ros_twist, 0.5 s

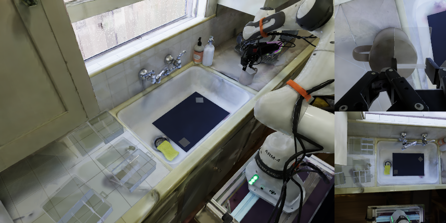R 430 -513 117, 0 0 -100, 22 98 0, 46. Camera -49 565 868, 51 -46 -73, -67 -74 0

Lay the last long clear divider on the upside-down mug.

twist: {linear: {x: 0.000, y: -0.001, z: -0.002}, angular: {x: 0.00, y: 0.00, z: 0.00}}
gripper: {position: 0.006}
